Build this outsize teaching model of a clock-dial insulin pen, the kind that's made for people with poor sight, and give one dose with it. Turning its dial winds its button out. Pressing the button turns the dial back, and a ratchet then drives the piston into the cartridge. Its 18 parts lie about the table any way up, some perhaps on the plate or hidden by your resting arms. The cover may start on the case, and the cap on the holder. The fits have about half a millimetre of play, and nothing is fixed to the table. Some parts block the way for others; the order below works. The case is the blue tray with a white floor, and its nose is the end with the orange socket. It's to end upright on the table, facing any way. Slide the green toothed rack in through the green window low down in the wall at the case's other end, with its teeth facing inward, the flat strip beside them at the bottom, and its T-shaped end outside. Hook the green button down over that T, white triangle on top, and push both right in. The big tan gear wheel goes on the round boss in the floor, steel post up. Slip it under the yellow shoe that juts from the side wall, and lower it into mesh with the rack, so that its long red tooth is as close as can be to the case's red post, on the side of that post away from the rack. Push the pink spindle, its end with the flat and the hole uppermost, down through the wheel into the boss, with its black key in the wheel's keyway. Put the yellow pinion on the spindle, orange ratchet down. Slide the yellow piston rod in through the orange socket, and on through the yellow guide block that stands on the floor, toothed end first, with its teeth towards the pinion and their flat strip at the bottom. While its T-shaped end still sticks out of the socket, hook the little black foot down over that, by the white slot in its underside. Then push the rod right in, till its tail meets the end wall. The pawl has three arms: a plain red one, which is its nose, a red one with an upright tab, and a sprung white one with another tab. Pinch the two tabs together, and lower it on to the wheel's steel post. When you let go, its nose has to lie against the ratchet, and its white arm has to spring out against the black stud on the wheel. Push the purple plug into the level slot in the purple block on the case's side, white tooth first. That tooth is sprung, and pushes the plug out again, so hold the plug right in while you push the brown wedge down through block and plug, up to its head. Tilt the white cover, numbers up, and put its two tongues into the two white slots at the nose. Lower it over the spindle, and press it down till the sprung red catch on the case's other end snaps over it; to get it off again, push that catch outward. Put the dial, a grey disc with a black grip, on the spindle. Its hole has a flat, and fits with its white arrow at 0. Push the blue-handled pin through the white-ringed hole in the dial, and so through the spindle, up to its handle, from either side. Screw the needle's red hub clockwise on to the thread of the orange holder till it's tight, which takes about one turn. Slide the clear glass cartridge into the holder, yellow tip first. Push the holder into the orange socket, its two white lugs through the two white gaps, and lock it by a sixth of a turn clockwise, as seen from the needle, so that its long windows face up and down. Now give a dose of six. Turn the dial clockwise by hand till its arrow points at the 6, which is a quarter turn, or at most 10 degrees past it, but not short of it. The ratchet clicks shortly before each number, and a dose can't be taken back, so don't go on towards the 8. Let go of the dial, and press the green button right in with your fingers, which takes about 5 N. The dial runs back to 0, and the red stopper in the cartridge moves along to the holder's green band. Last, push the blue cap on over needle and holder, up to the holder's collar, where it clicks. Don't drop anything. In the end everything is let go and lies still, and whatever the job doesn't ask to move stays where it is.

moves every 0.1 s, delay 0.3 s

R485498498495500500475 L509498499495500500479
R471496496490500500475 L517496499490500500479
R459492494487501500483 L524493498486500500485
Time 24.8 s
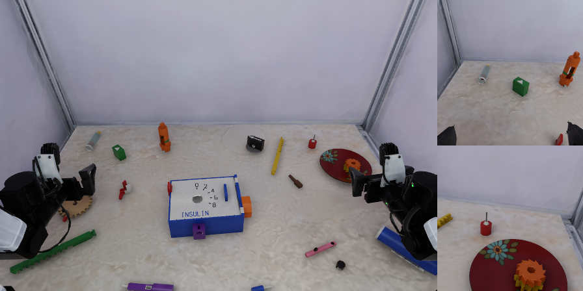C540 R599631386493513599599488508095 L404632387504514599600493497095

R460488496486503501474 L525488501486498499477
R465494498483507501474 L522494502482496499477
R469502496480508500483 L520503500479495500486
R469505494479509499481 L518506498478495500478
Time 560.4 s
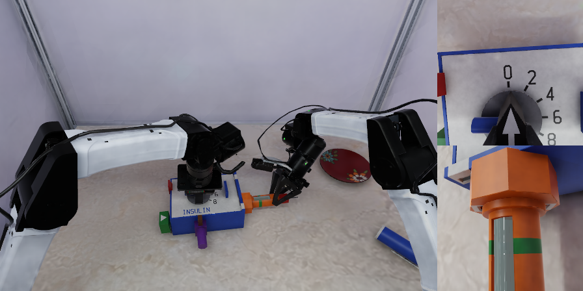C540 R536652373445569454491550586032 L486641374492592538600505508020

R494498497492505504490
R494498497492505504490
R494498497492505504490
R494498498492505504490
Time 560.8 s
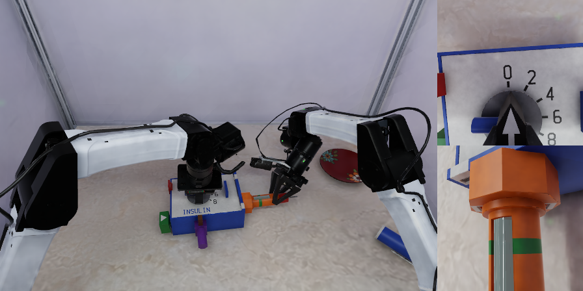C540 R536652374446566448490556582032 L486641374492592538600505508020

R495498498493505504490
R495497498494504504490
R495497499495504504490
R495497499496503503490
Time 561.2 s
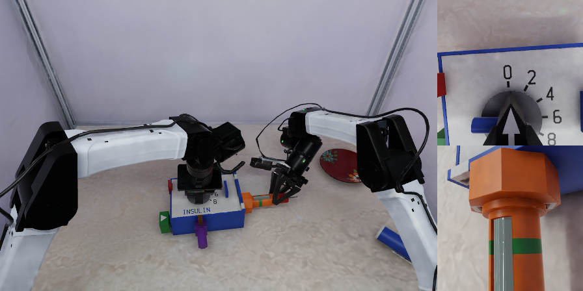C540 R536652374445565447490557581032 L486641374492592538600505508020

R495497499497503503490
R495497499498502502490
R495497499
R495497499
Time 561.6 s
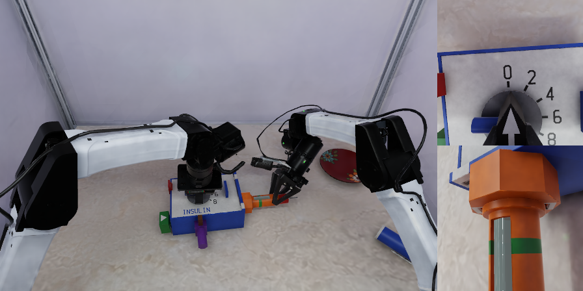C540 R536652373443563446491560580032 L486641374492592538600505508020

R496498499 L499500500500507501500
R497498500 L498500501500514501500
R498499500499501501490 L498499501500521501500
R499499500500500500490 L497499501500526501500
L497499501500529502500
L497499501500531503500
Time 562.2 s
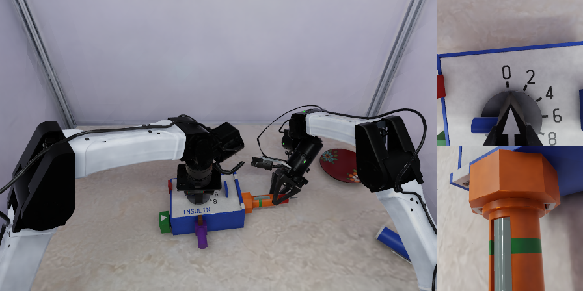C540 R536652373443562446491560579031 L486641374494592539600505504020

L497500501500531503500
L497500501500531504500
L497500501500531504500
L496500501500531504500
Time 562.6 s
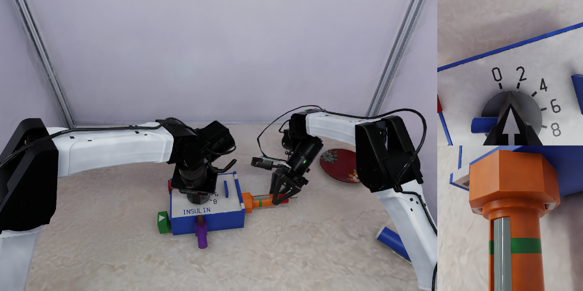C540 R536652373443562446491560579031 L486641374504592539598504482020

L496500501500532503500
L496500501501533503500
L496500500501533503500
L496500500501532503500
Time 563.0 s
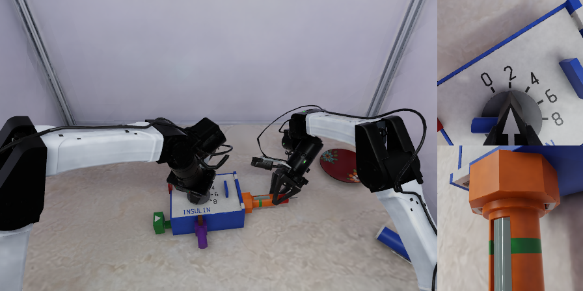C540 R536652373443562446491560579031 L486642374513592536591504458020

L496500500501532503500
L496500500501532503500
L496500500502532503500
L495500500502532502500
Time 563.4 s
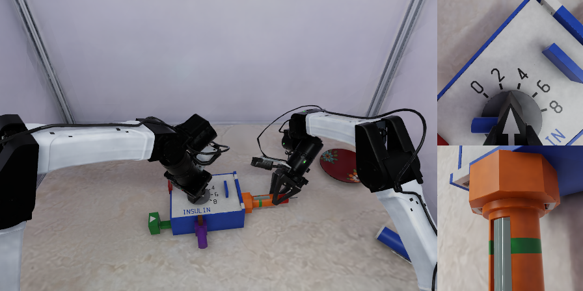C540 R536652373443562446491560579031 L486642374522592531577504436020

L495500500502530502500
L496500500502527502500
L496500500502524502500
L495500500502521502500
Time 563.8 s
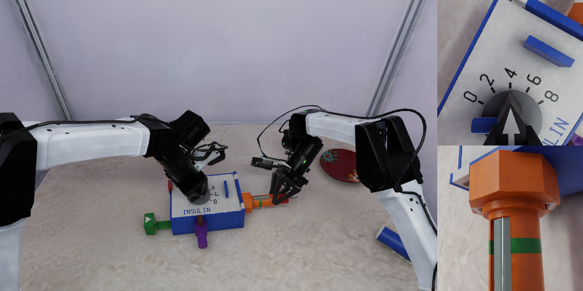C540 R536652373443562446491560579031 L486642374529593524558503418020

L495499501501520502500
L495500501501519502500
L496500501501519502500
L496499501501519502500
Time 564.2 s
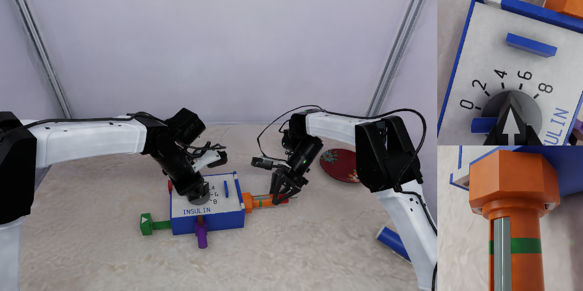C540 R536652373443562446491560579031 L486642374533592519541504409020

L496500501500520503500
L496499501500520503500
L495500501500520503500
L495500501500519502500
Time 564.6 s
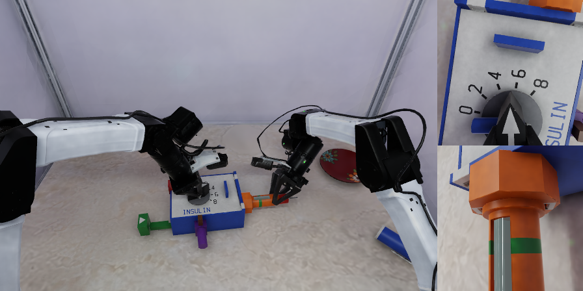C540 R536652373443562446491560579031 L486642374536592515529505404020

L495499501500516502500
L495500501500512502500
L495500501500508502500
L495500501500506502500
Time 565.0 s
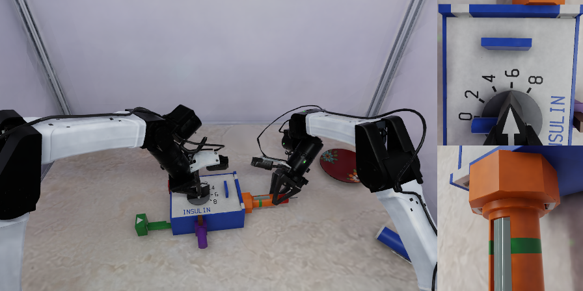C540 R536652373443562446491560579031 L486642374538592510516504401020

L495499501500506502500
L495499501500506502500
L496499501500505502500
L496500501500503502500
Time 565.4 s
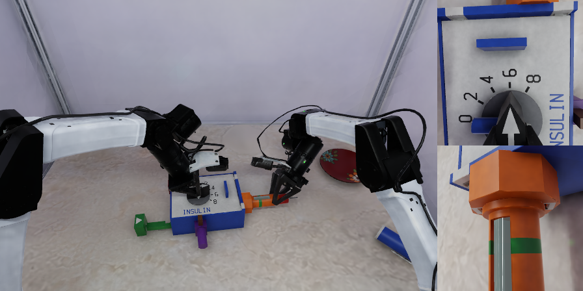C540 R536652373443562446491560579031 L486642374538592509511505401020

L496500501
L496499501
L496500501
L497499501
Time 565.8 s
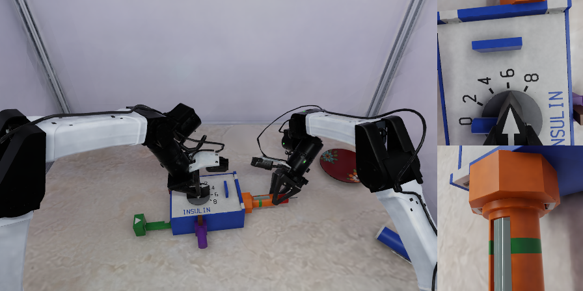C540 R536652373443562446491560579031 L486642374538592507506504400020

L497500501
L497500501
L497500501
L498500501
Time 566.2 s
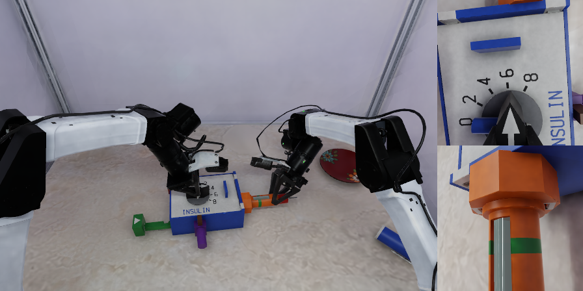C540 R535652373443562446491560579031 L485642374538592506505505400020

L498499501
L498500501
L498500501
L498500501
L498500501
L498500501
L498499501500499500524
L498500501500499500524
L498500500500499500518
L498502500
L498502499
L498502500
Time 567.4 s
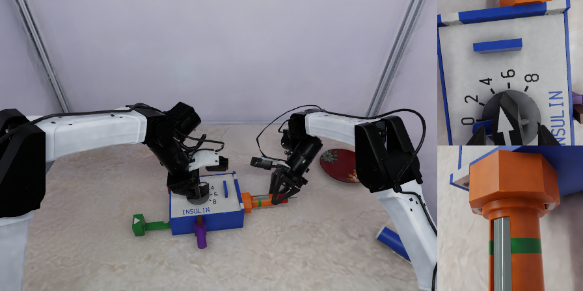C540 R535652373443562446491560579031 L486641374538592507505505400043

L498502499
L498502499
L498490499
L498479499
L497466499
L499453501
L486459494501499496495
L472471484500499493495
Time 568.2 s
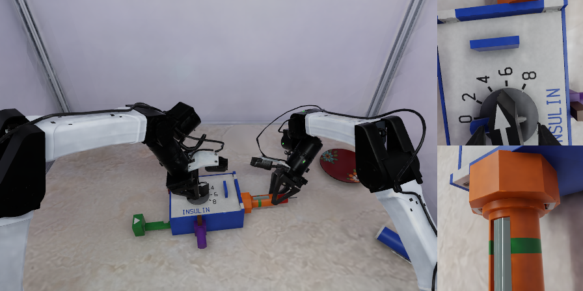C540 R535652373443562446491560579031 L485640373537593505505504400043

L460483474499499491492
L458487475499499489492
L464487481501500486492
L470489483502502485492
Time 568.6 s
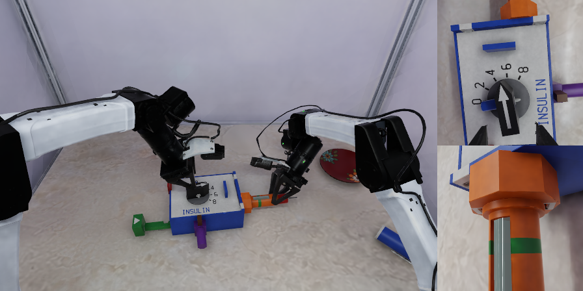C540 R535652373443562446491560579031 L481630371539592507507504400039

L470491482503503484492
L470492481503503483492
L470491481503504482492
L470491481503504481492
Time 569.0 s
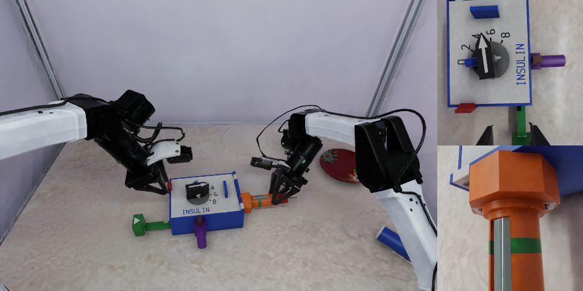C540 R535652373443562446491560579031 L466626363548588507511502401028

L470493481503504480492
L471495480503505480492
L470497480503505479493
L470498480503506478495
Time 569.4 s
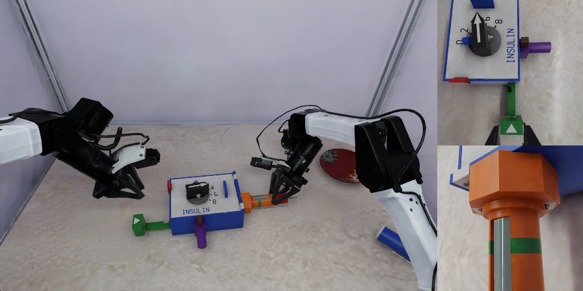C540 R535652373443562446491560579031 L454624357559580510514502401017

L474501480502506479495
L479513482501507480495
L484523484500508480500
L487527487500507482500
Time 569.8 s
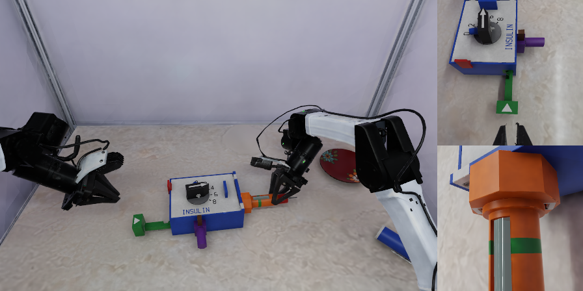C540 R535652373443562446491560579031 L441624353571568515518502402006

L496533495500506485500
L506535502501506489500
L511537508503505491500
L512539514503503493500
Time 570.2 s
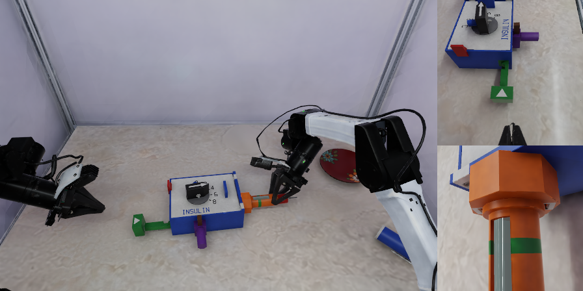C540 R535652373443562446491560579031 L433631351580558513516499401000

L512536515504502494500
L511530515504502495500
L509524513503501495500
L508518510501500495500
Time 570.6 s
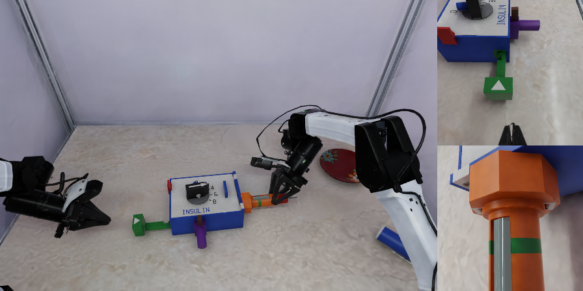C540 R535652373443562446491560579031 L434644352583555510513498401000

L510515505499500495500
L512512503498500495500
L513510501497500495500
L513509500497500495500
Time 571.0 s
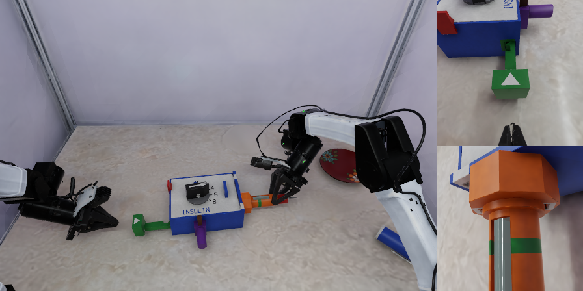C540 R535652373443562446491560579031 L436651356583554512512502401000

L512509499496500495500
L511509498496500495500
L511510498496500495500
L509508497496500496500
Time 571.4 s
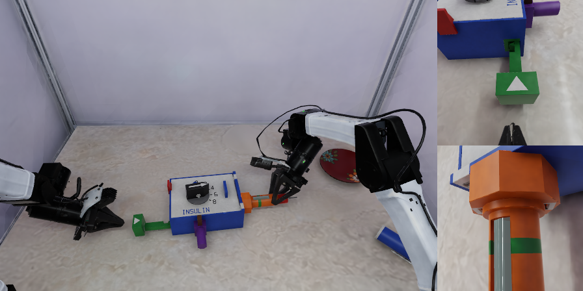C540 R535652373443562446491560579031 L438653358584553512512504401000

L507506496496500496500
L505504495496500496500
L504504494495500496500
L504505493495501496500
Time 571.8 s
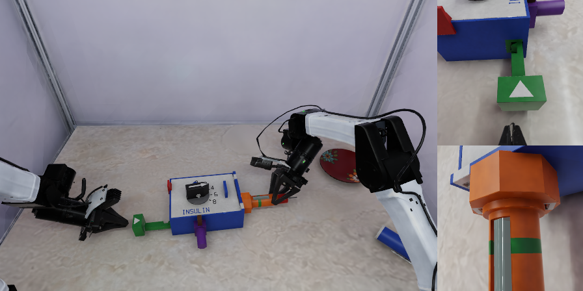C540 R535652373443562446491560579031 L440655359584553513512504401000

L504505493495501497500
L504504493496501497500
L503501495497501497500
L502499497
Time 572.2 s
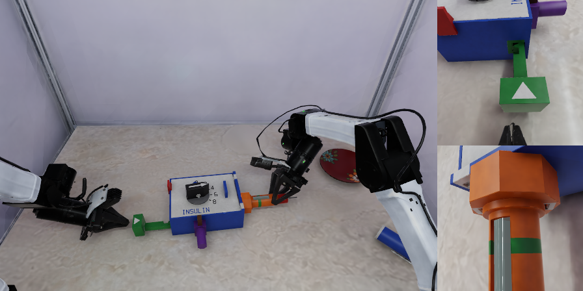C540 R535652373443562446491560579031 L440656359584552513513503401000

hold
hold
hold
hold
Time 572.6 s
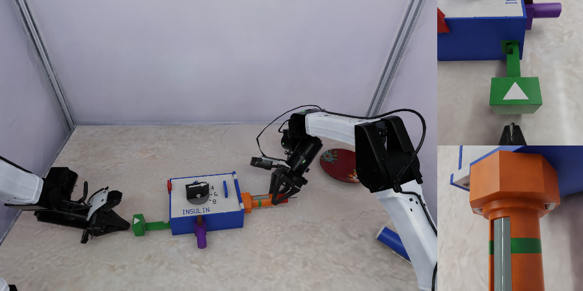C540 R535652373443562446491560579031 L441656357586550510512500401000

hold
R499500500 L505500501
R499500500 L510500502
R498500500 L514500503
R497501500 L515500504
R497501499 L514501505
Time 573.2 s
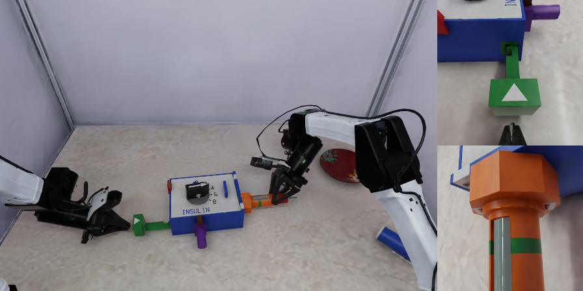C540 R535652373443562446491560579031 L442656357586550510512499401000

R496501499 L514501505501497502500
R495500499 L514502506501497502500
R495501499 L514502507502497503500
R495500499 L514502509503497503500
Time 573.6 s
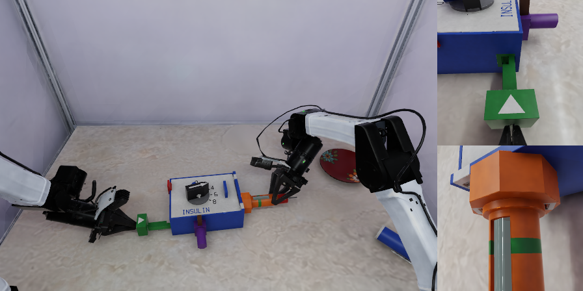C540 R535652373443562446491560579031 L447656357587548508510498400000

R495500499 L515502509503497503500
R495501499 L516501509503497502500
R495501499 L516501509503498502500
R495501499 L516501510503498502500
